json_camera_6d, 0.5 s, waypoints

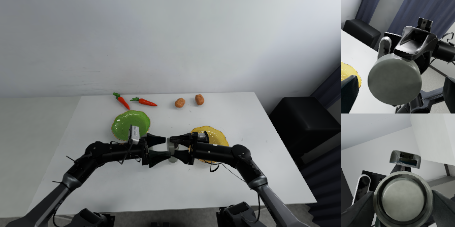R 9 117 546, -98 -12 14, -2 83 55, 60. L -20 117 534, 98 -6 18, 19 33 -92, 91. Camera 854, 0 -64 -77
{"right": {"position": [0.009, 0.117, 0.546], "rotation": [0.188, -0.541, 0.820, -0.023, 0.832, 0.555], "gripper": 0.060}, "left": {"position": [-0.020, 0.117, 0.534], "rotation": [0.008, -0.942, -0.337, 0.188, 0.332, -0.924], "gripper": 0.091}}

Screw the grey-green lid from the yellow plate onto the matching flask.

{"right": {"position": [0.007, 0.116, 0.535], "rotation": [0.156, -0.555, 0.817, -0.041, 0.823, 0.567], "gripper": 0.019}, "left": {"position": [-0.022, 0.117, 0.536], "rotation": [0.011, -0.941, -0.339, 0.197, 0.334, -0.922], "gripper": 0.092}}
